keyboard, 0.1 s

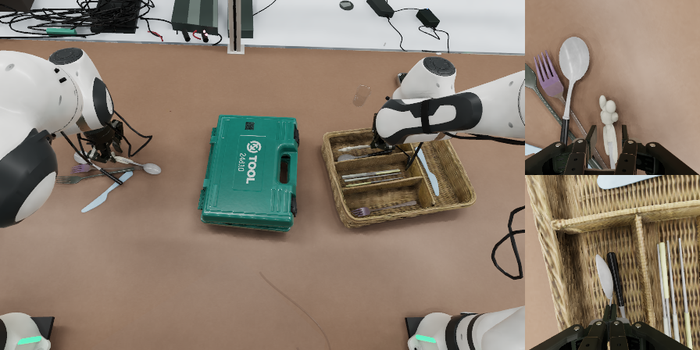R 396 848 546, -1 100 0, 10 0 -100, 3. L -388 879 503, 0 100 0, 37 0 93, 34. Camera 903, 5 89 45, 100 -6 0

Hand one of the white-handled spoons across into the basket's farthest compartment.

R> f1 x3 L> a1 f2 w1
